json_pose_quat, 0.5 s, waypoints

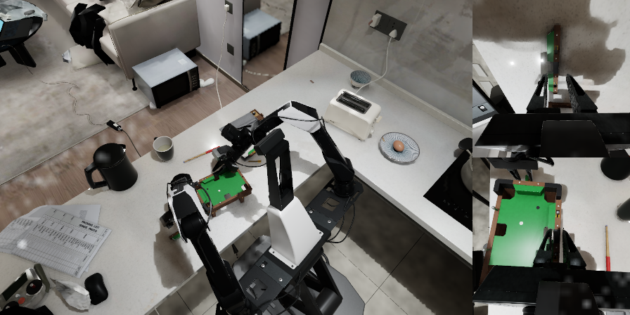R 363 45 129, 21 73 -64, 96 -27 2, 17. L 315 261 52, 3 20 -98, 98 -21 -1, 33. Camera -158 469 1154, 41 -42 -81, -72 -69 0
{"right": {"position": [0.363, 0.045, 0.129], "rotation": [0.249, -0.720, -0.552, -0.340], "gripper": 0.017}, "left": {"position": [0.315, 0.261, 0.052], "rotation": [0.069, -0.774, -0.625, -0.076], "gripper": 0.033}}

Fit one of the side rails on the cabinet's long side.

{"right": {"position": [0.366, 0.056, 0.130]}, "left": {"rotation": [0.069, -0.775, -0.624, -0.076], "gripper": 0.032}}
